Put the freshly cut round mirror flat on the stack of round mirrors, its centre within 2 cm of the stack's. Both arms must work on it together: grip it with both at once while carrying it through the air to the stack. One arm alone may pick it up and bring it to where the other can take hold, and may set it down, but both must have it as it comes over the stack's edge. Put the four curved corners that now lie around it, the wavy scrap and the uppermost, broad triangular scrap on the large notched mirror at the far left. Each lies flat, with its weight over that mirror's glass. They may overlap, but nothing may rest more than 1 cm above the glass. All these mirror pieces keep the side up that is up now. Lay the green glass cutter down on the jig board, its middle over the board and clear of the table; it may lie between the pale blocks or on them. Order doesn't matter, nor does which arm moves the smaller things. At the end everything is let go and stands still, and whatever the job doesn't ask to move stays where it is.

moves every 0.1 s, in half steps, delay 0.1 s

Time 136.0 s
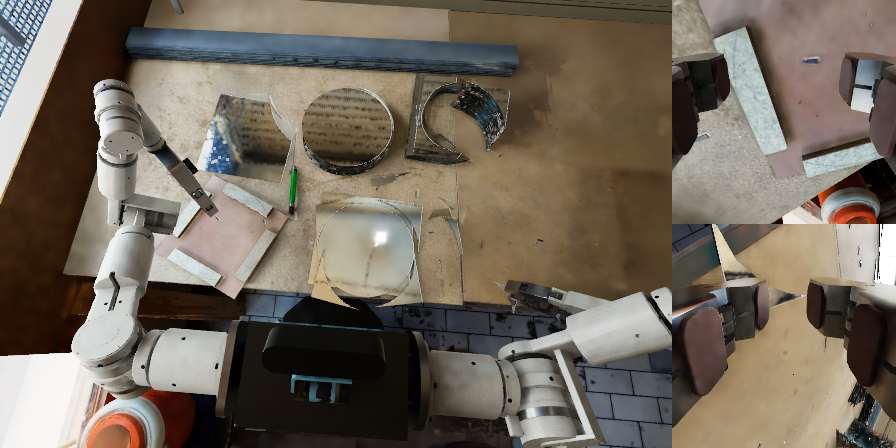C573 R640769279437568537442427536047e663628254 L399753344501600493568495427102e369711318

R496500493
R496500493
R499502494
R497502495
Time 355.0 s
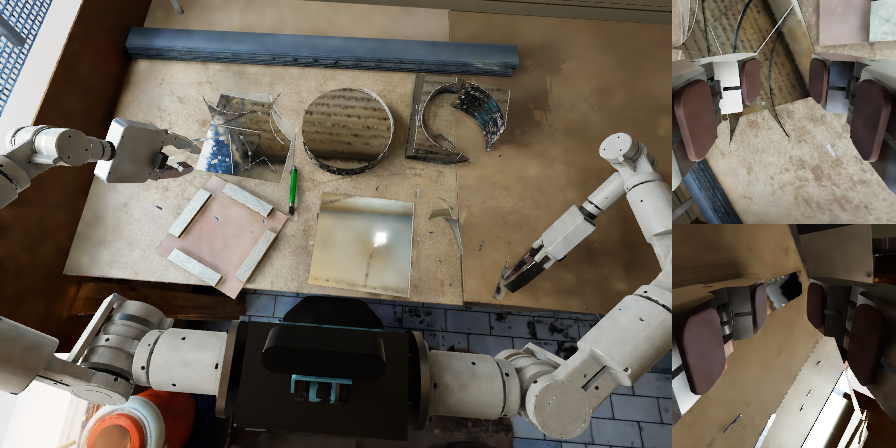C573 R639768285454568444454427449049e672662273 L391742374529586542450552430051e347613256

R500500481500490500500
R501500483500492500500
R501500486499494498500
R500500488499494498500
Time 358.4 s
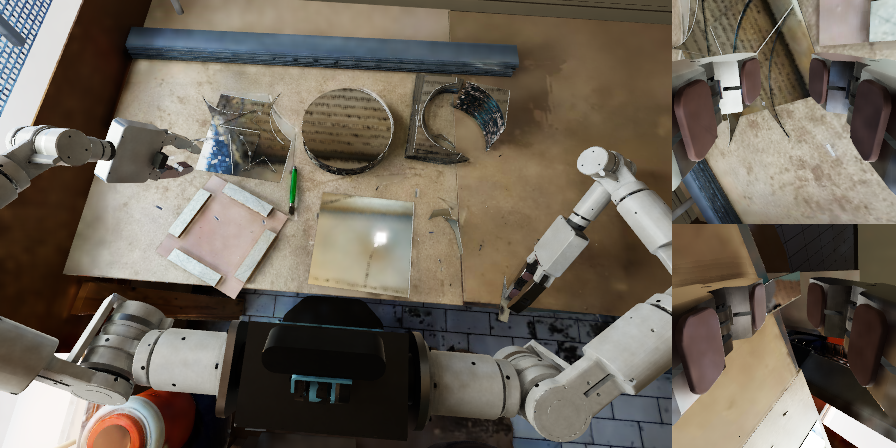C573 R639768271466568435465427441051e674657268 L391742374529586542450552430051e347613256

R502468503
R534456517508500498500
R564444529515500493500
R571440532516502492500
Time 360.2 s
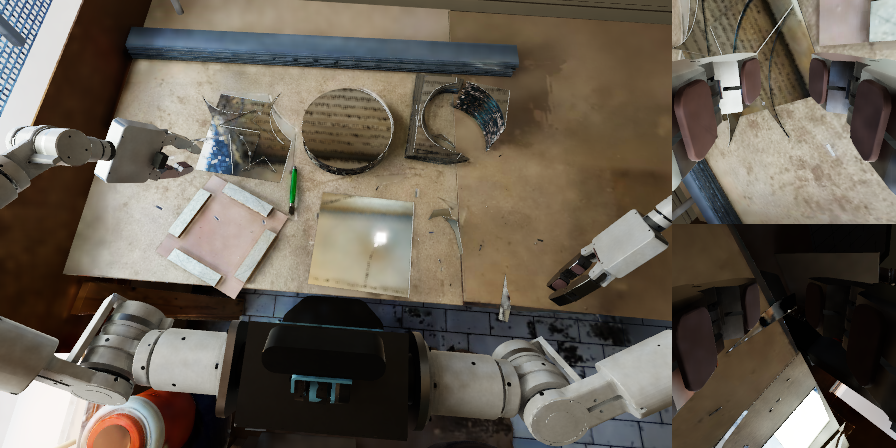C573 R659750274454575453458435437051e681653250 L391742374529586542450552430051e347613256

R452544445497544537500e547564404
R449540447499550540500e541570391
R447534452497556542500e533572377
R451528462497560542500e518574369
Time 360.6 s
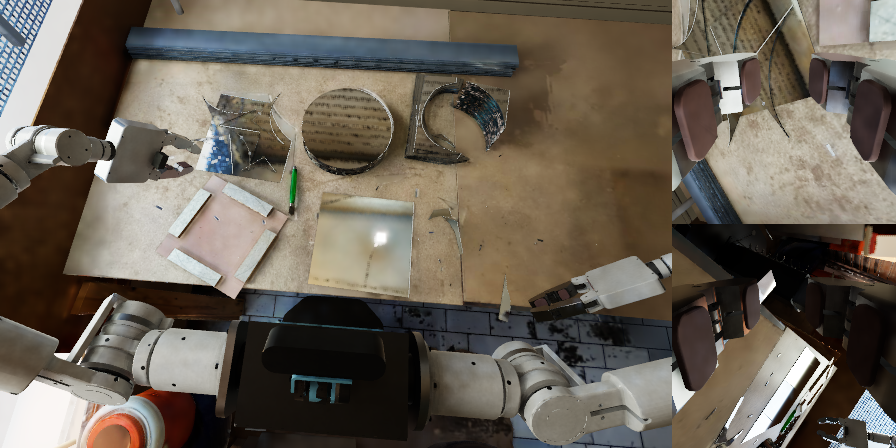C573 R648759264422556474460422452051e690667229 L391742374529586542450552430051e347613256

R459522471498562539500e504570361
R469516477499564536500e491564358
R481510481499564536500e475558360
R497508483497564533500e465550367
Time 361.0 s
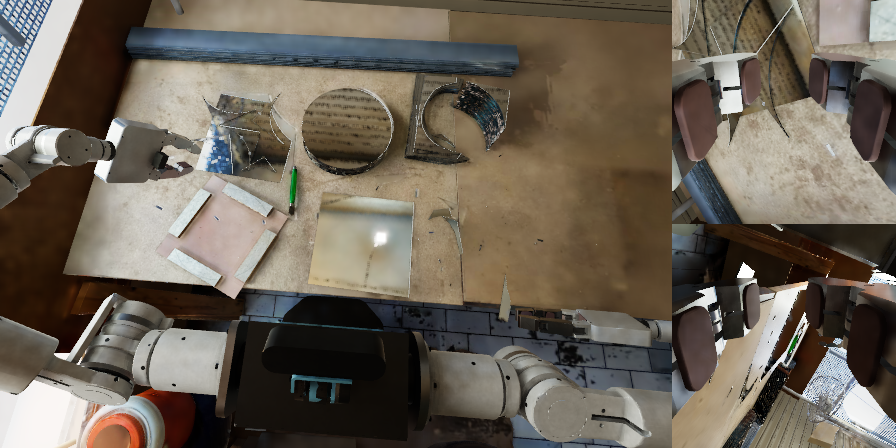C573 R639763258406530516467410471051e690681200 L391742374529586542450552430051e347613256

R507508489499562529500e454544376
R517508485500558526500e447534387
R523510484497552523500e444528401
R525508483497546518500e446518416
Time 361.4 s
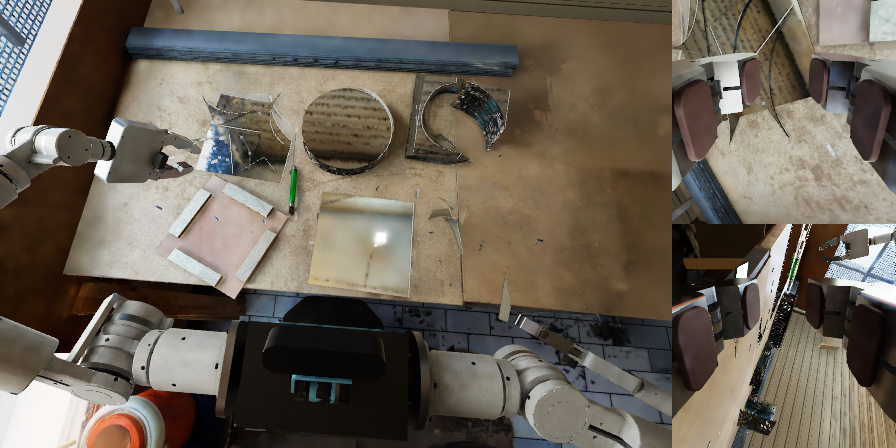C573 R641764256418511556477404484051e681690175 L391742374529586542450552430051e347613256

R524508481498538513500e452510433
R518506484498526508500e465506454
R511504491499514505500e479504473
R504502495499506503500e492502491
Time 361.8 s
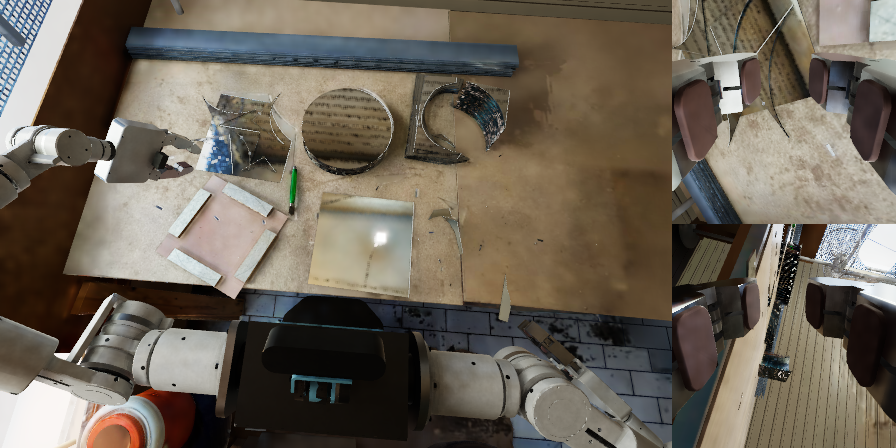C573 R646765253433505574482402491051e672693163 L391742374529586542450552430051e347613256

hold
hold
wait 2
R496504500500504500500e492502491
R487514501500514504500e472508470
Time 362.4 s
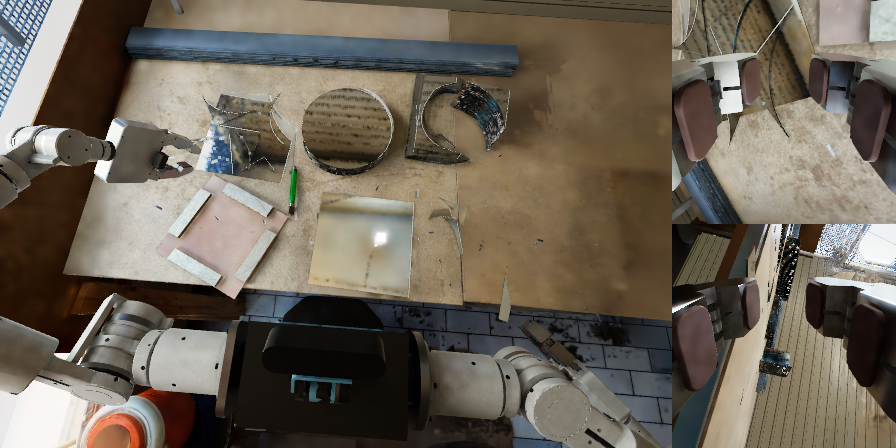C573 R646765253435505576483402491051e670694160 L391742374529586542450552430051e347613256

R477524500499524510500e445516445
R466530502498534513500e414520424
R463530509499544514500e387520415
R463526513499548514500e369516416
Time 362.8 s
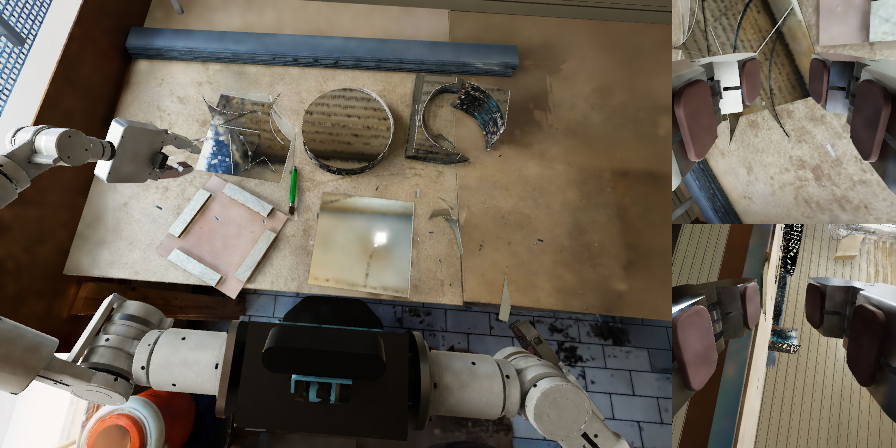C573 R641771255452501588488401495051e656696149 L391742374529586542450552430051e347613256

R467520518499550514500e355512424
R474514523499550514500e350508439
R482508525499546514500e356504457
R491500524498540513500e375498471
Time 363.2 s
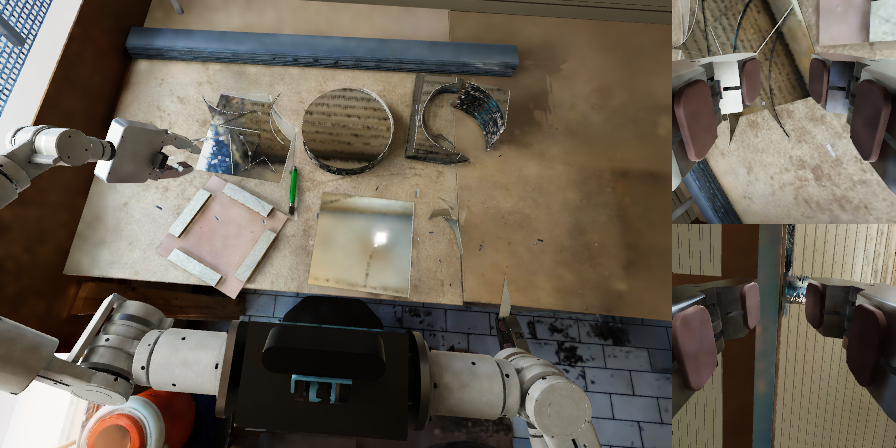C573 R635776259487499599497400499051e628699135 L391742374529586542450552430051e347613256

R495498519499530510500e403494484
R499498510499518505500e442498493
R499498503499506503500e477498497
hold
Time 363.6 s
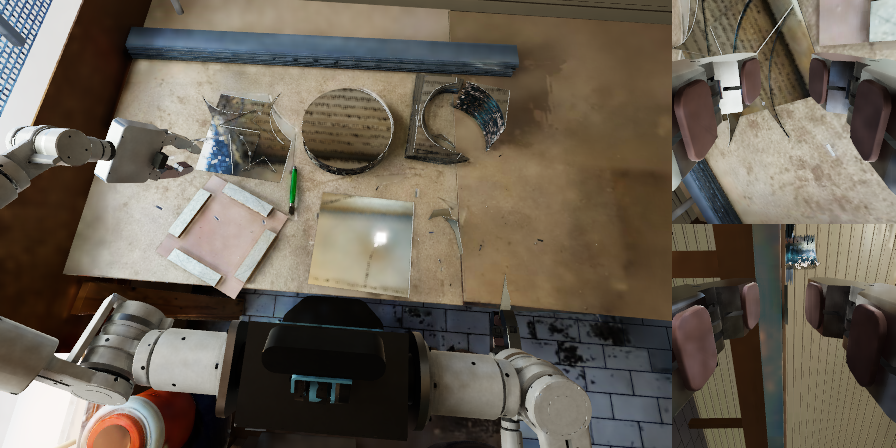C573 R634776263505500600504400500051e610698131 L391742374529586542450552430051e347613256

hold
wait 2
R500500500500500500485
R502500499500500500485
R500500500500500500489
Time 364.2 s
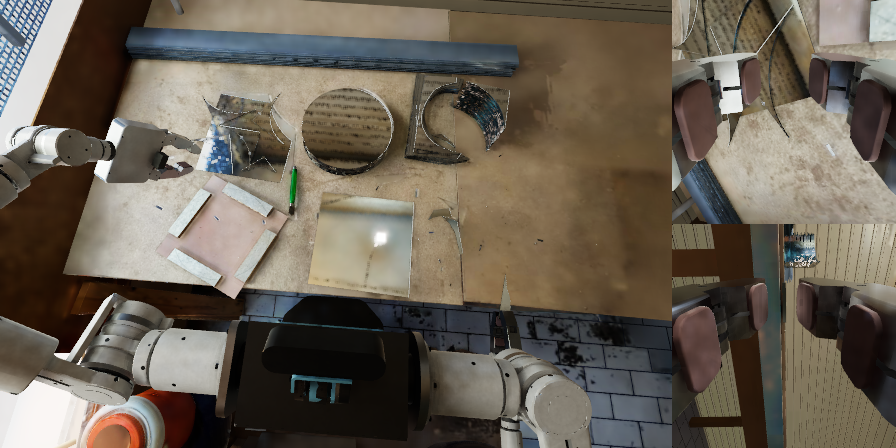C573 R634776263506500600504400499036e609698131 L391742374529586542450552430051e347613256

R500498500500500500489
hold
hold
R500500500500500500494
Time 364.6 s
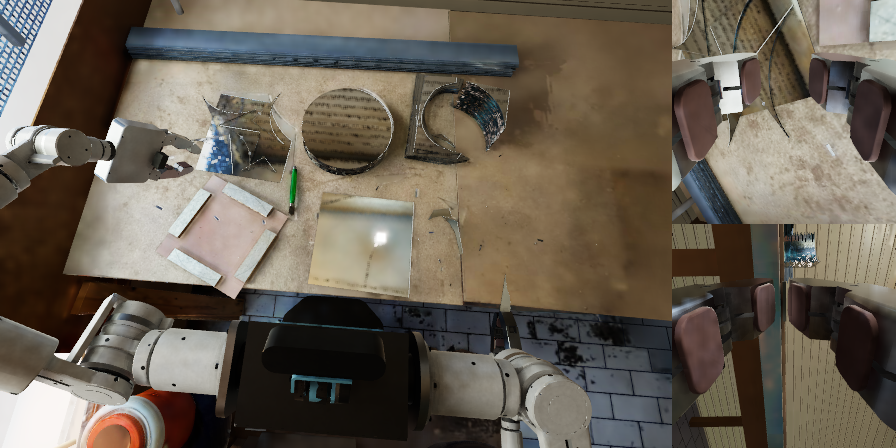C573 R634776263506500600504400500023e609698131 L391742374529586542450552430051e347613256

R500498500500500500495
hold
hold
hold
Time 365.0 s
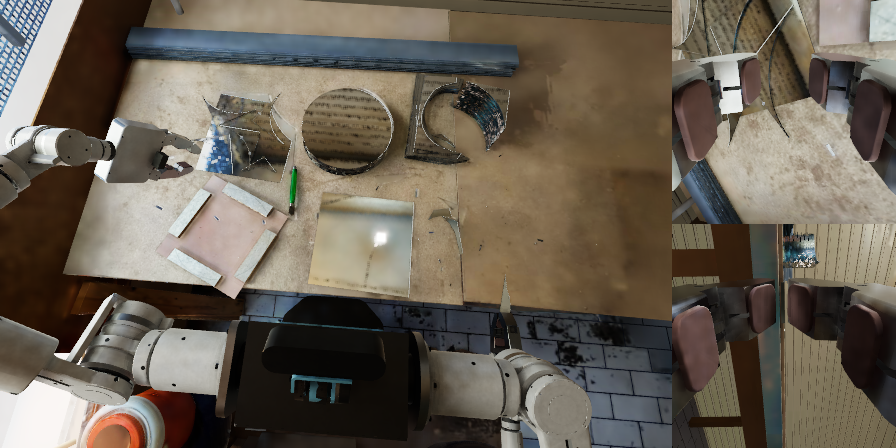C573 R634776263506500600504400499018e609698131 L391742374529586542450552430051e347613256

hold
R500490500
R500482500
R500474500
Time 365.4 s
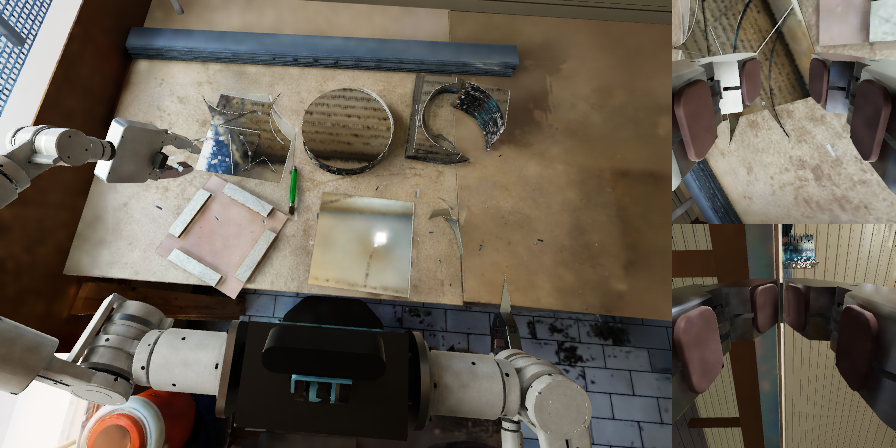C573 R633774263505500600504400499018e609697131 L391742374529586542450552430051e347613256

R500466500
R500464500
R499464498
R499480498
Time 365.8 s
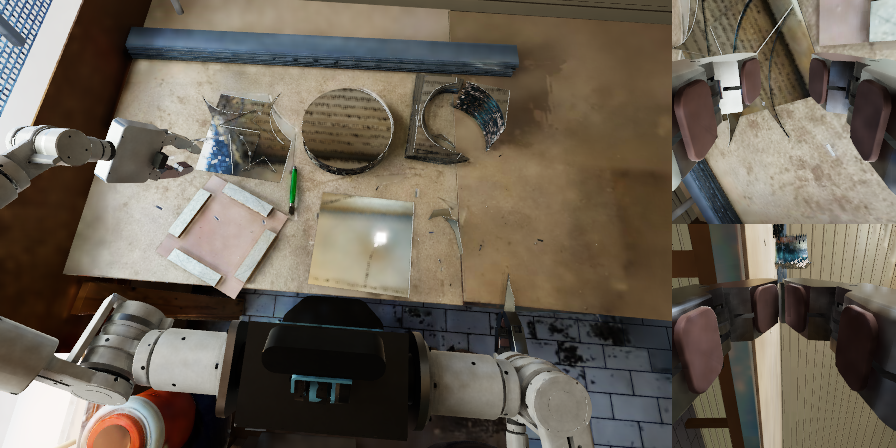C573 R634767263505500600504400499018e609690130 L391742374529586542450552430051e347613256

hold
hold
hold
R505496504501500497500e505502501
R514486519501496495500e527502502
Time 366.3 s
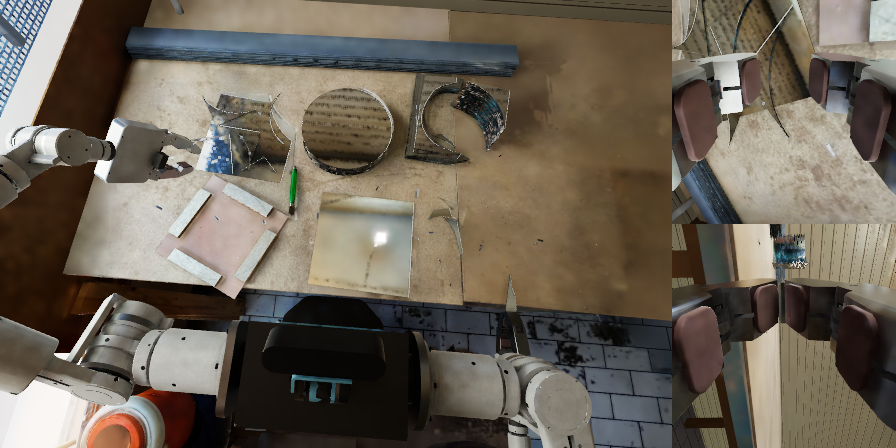C573 R634765263506500600504400499018e610688130 L391742374529586542450552430051e347613256

R527472540504488491500e558502507
R532458560506482487500e588500514
R530442583508478483500e612496525
R518426602510474482500e627494539
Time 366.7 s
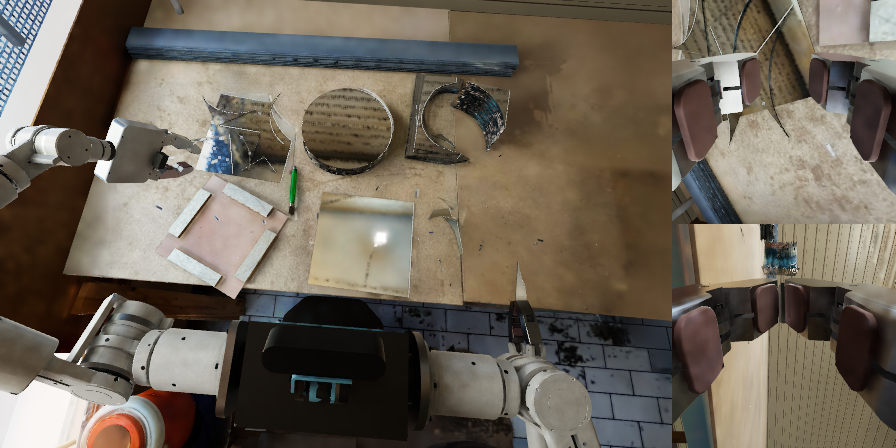C573 R640758273496496600496400496018e624688133 L391742374529586542450552430051e347613256

R499414618513470483500e637492555
R476404630514466484500e643492572
R449396635516464488500e641488589
R418390630517462490500e636488607
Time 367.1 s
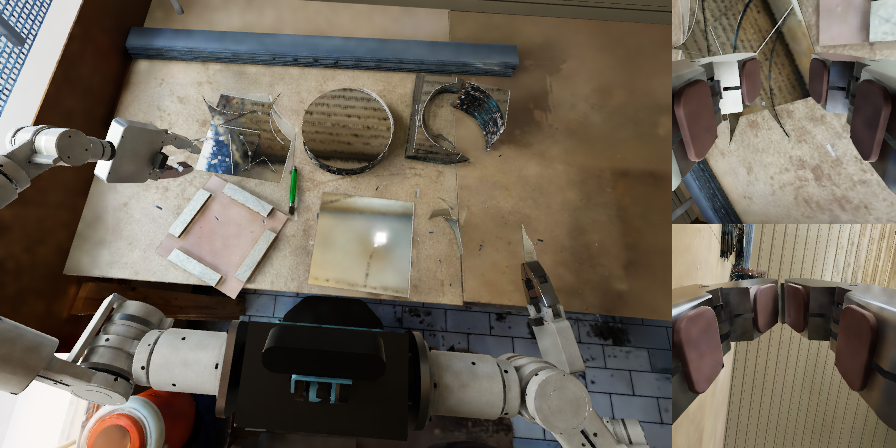C573 R639738299474488596486402484018e652686146 L391742374529586542450552430051e347613256

R390390619516462492500e623484617
R369394601516462495500e607484625
R359402579514462496500e590486628
R358412559512464497500e571486623
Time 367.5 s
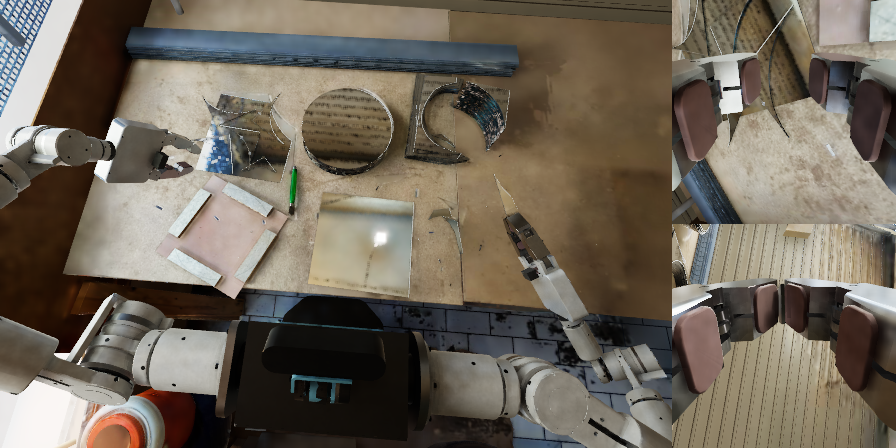C573 R616715323448479583488406469018e677683170 L391742374529586542450552430051e347613256

R367424539510468501500e553490610
R385438523507474500500e539492594
R413456511504480500500e524492570
R448476504503488501500e513496541
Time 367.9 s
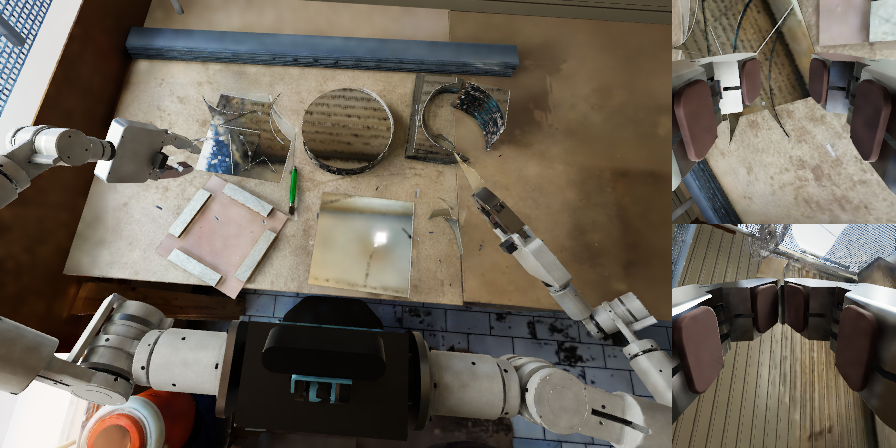C573 R590699331432474568495408460018e688681191 L391742374529586542450552430051e347613256

R482492502e505500516
hold
hold
hold
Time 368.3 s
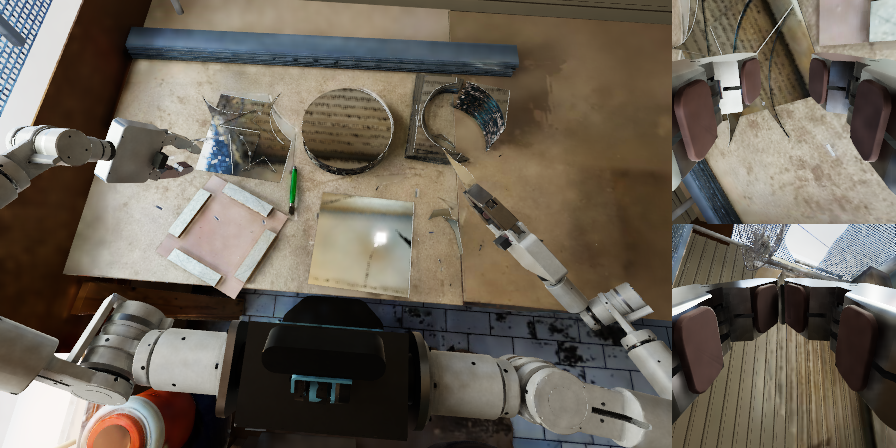C573 R586697332430473566497409460018e689680196 L391742374529586542450552430051e347613256

hold
R498504504e500500504
R492516514500500496500e505498516
R484530528496498490500e507494531
R476542541493498485500e510492548
R468556555493498481500e512492565
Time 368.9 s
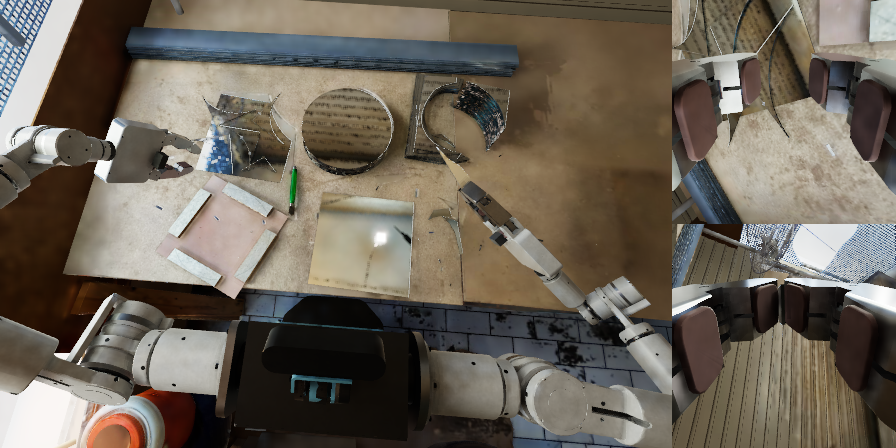C573 R584702336428478566492408461018e690680201 L391742374529586542450552430051e347613256

R461568566494496478500e512496584
R451572577495496477500e509500600
R444576586494496475500e503504613
R431570594496496474500e496506624
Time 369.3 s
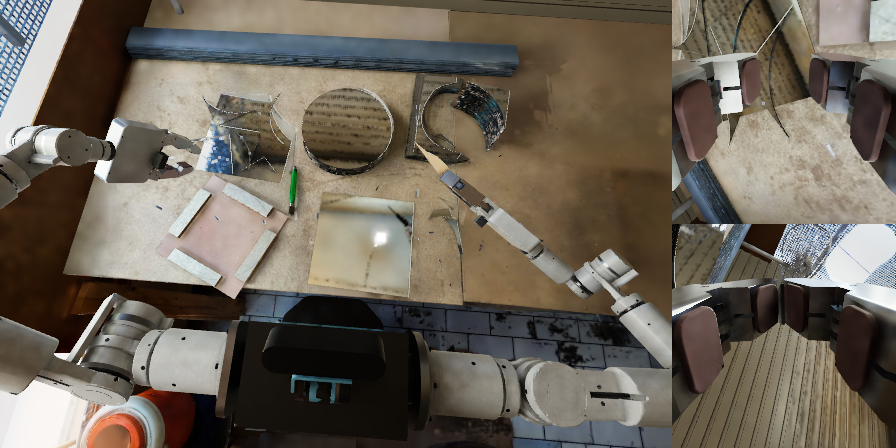C573 R575718352425495566477409466018e692679219 L391742374529586542450552430051e347613256

R422564602500498477500e485514633
R409562605501498478500e474524638
R395554609499498479500e462534641
R381542608501500483500e447542640
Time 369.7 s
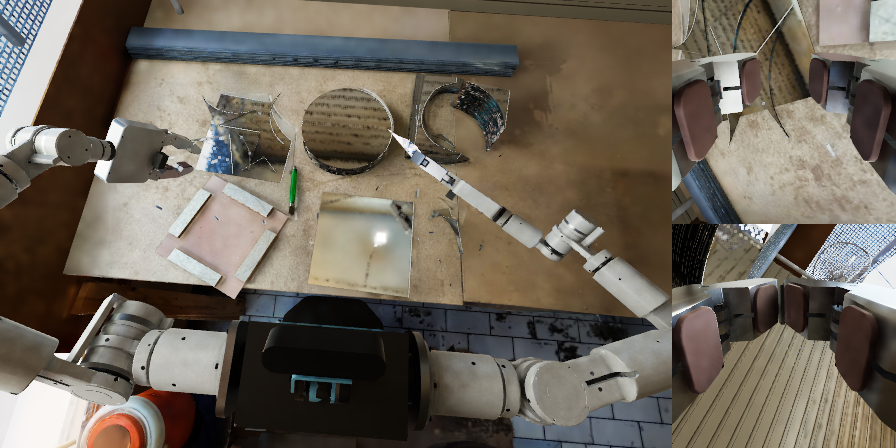C573 R559732376425509565461414467018e688683247 L391742374529586542450552430051e347613256

R370526605503504489500e432552638
R360520597500506493500e416560631
R352508588498508497500e403566621
R346500578497510502500e389572610
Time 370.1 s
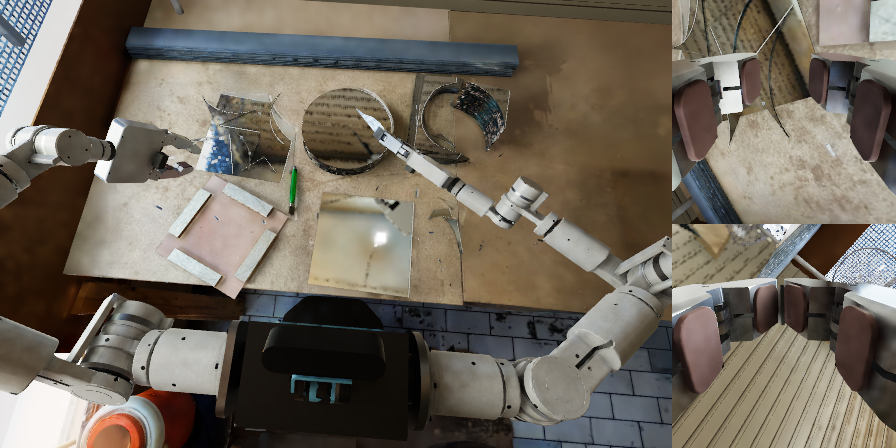C573 R533738400430516569451419469018e672694276 L391742374529586542450552430051e347613256

R347492563494512506500e378576596
R350490550491514508500e369578580
R358490536486514511500e361576564
R367494520481514514500e358572547
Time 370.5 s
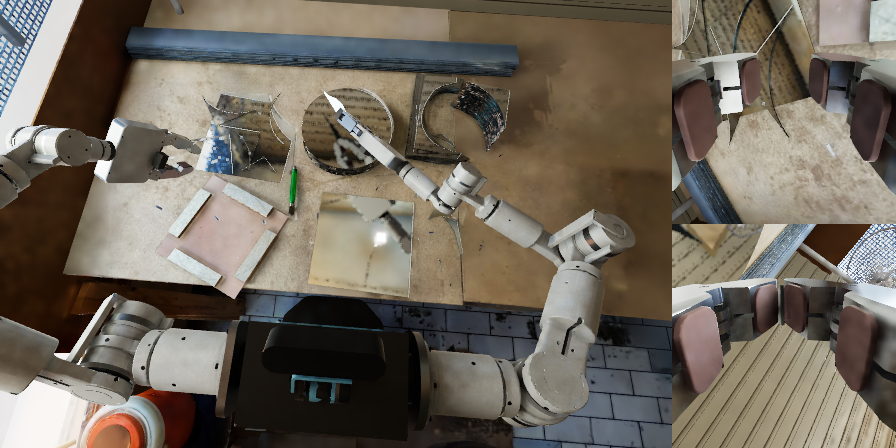C573 R502737414437517576451415479018e646710295 L391742374529586542450552430051e347613256

R377502505478516514500e356566532
R387510492473516514500e356560518
R396516475471514513500e360552506
R407522463468512513500e368542494
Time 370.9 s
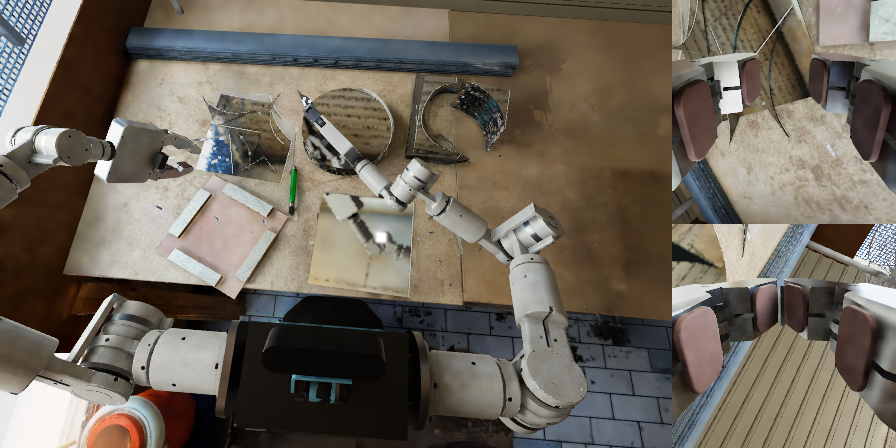C573 R479739416445526580458409502018e616723301 L391742374529586542450552430051e347613256

R415526453468512513500e377534486
R424532445469510510500e387526480
R430532440467506508500e399520477
R443528441472506508500e413514476
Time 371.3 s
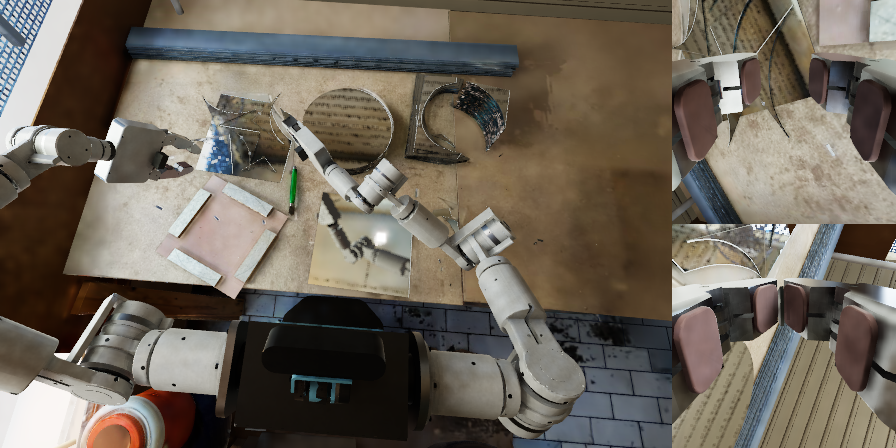C573 R463746406450542576466410527018e591730299 L391742374529586542450552430051e347613256

R451524443475504506500e430508477
R460522450479502504500e444504481
R471512464486502504500e460502485
R485506479492500502500e480502491
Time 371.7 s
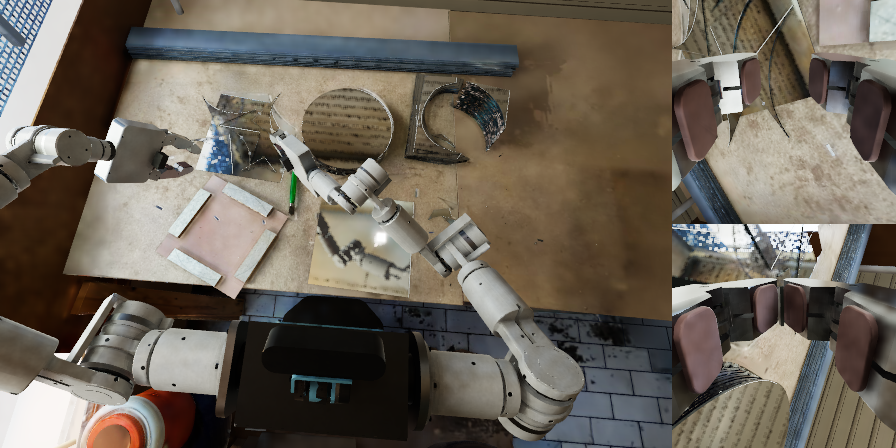C573 R454752395451552569470415543018e577732295 L391742374529586542450552430051e347613256

R493502493e493500497
hold
hold
hold
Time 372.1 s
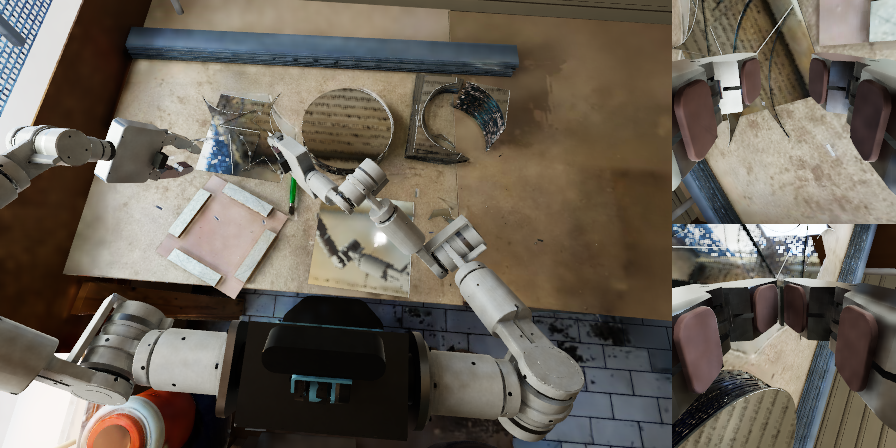C573 R452752394450554568471416545018e575733293 L391742374529586542450552430051e347613256

hold
R500528500e505514492
R501582502e515538479
R501594497e516542476
R504554495e508522486
R502512499
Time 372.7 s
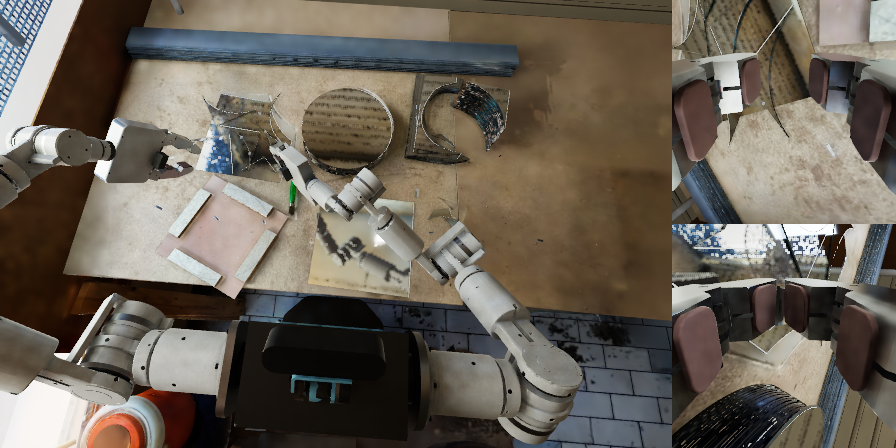C573 R452766393450554568471416546018e577738290 L391742374529586542450552430051e347613256

hold
hold
hold
R500496500500500500514
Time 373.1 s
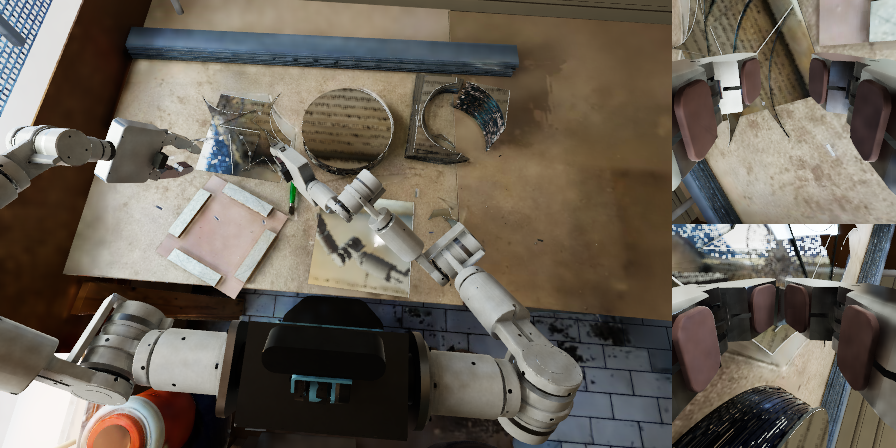C573 R452767393450554568471416546018e577739290 L391742374529586542450552430051e347613256

R500494500500500500514
R500488500500500500523
R500484500500500500523e509478518
R506488491494500494500e503460528
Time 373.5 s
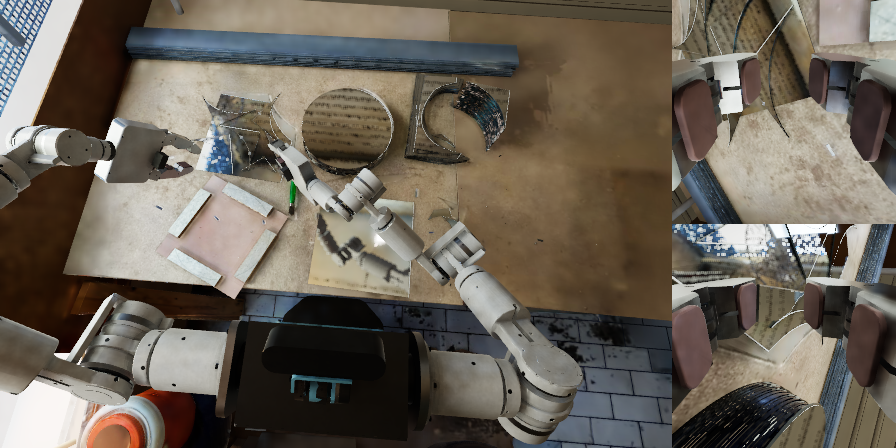C573 R452765393450554568471416546050e577737291 L391742374529586542450552430051e347613256

R516492483488500488500
R515492482485500488500
R507494489491500494500
R507494489491500494500e499458522
